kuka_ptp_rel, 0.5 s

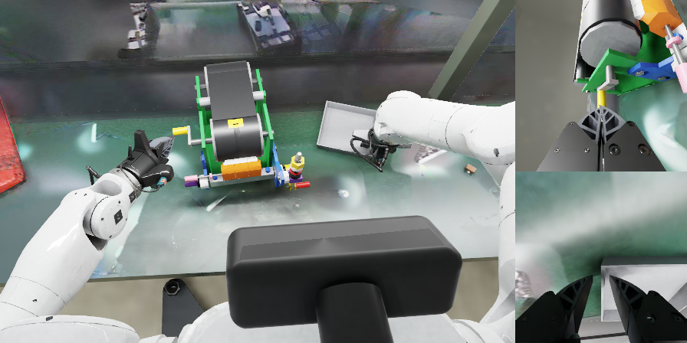R joints -11 -62 -49 -49 -27 -19 22, 572 -317 24, 33 -10 -94, 31 95 1, 28. L joints 94 -42 -72 -98 36 -6 -8, 512 228 176, 85 -42 -33, -37 -3 -93, 0. Camera 11 48 872, 50 -3 -87, -5 -100 0

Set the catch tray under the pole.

R: PTP_REL {A1 -1.28, A2 -0.92, A3 0.13, A4 2.29, A5 0.02, A6 -0.57, A7 -0.72}
R: GRIP(26.7)
